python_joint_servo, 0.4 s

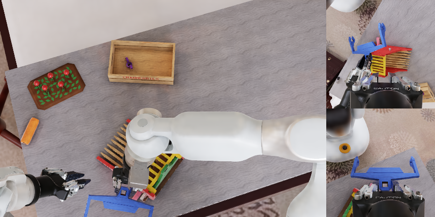R joints 50 67 -82 98 35 8 -61, 352 78 261, -24 32 -91, 37 90 22, 30. L joints -109 -47 143 -114 70 -30 -39, 400 160 357, 14 -58 -81, 76 58 -28, 25. Camera 164 15 1458, 32 -8 -95, -25 -97 0
right.servo_j([0.878, 1.172, -1.431, 1.716, 0.607, 0.140, -1.069])
right.gripper.move(0.030)
left.servo_j([-1.907, -0.813, 2.498, -1.988, 1.218, -0.523, -0.683])
left.gripper.move(0.025)

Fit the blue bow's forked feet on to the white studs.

right.servo_j([0.988, 1.142, -1.418, 1.820, 0.497, 0.255, -1.157])
right.gripper.move(0.000)
left.servo_j([-1.679, -0.844, 2.442, -1.802, 1.262, -0.482, -1.003])
